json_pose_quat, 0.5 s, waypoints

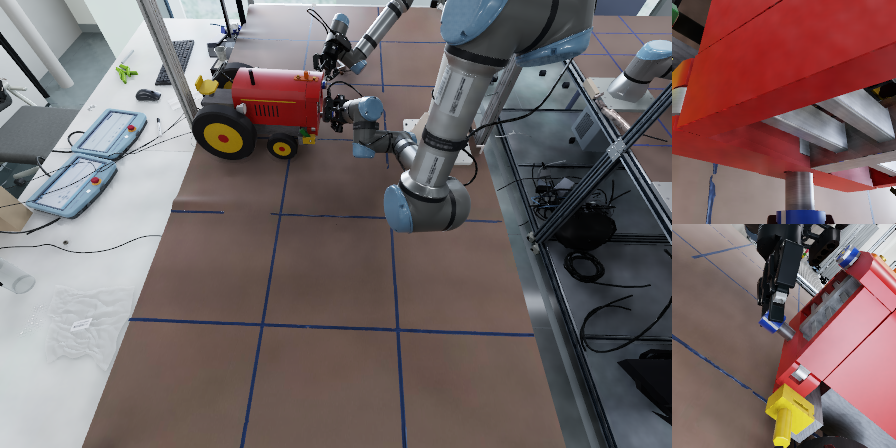R 486 -215 141, 25 91 -34, 75 4 66, 30. L 438 1 130, 46 -65 -61, -4 -70 71, 33. Camera 375 1114 1009, 2 -56 -83, -100 -3 0
{"right": {"position": [0.486, -0.215, 0.141], "rotation": [0.148, -0.413, -0.707, -0.555], "gripper": 0.030}, "left": {"position": [0.438, 0.001, 0.130], "rotation": [0.380, 0.894, 0.072, 0.227], "gripper": 0.033}}

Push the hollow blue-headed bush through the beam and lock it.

{"left": {"position": [0.453, 0.000, 0.130], "rotation": [0.379, 0.894, 0.072, 0.228], "gripper": 0.000}}
